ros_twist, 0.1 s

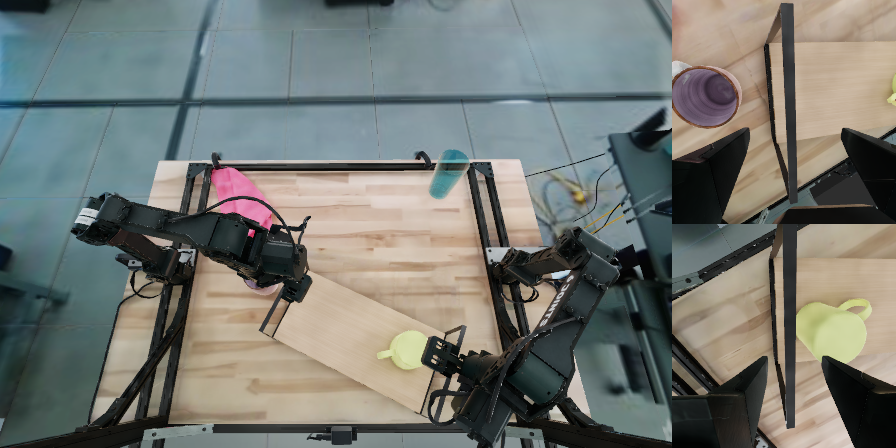R -245 -228 203, 6 13 -99, 43 89 15, 44. L -75 138 209, -5 -19 -98, -46 -87 19, 76. Camera -262 10 937, 42 0 -91, 0 -100 -1

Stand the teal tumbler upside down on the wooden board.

right_twist: {linear: {x: 0.261, y: 0.021, z: 0.038}, angular: {x: -0.02, y: 0.03, z: -0.50}}
right_gripper: {position: 0.044}
left_twist: {linear: {x: 0.092, y: -0.066, z: 0.122}, angular: {x: -1.29, y: -0.61, z: -0.86}}
left_gripper: {position: 0.081}
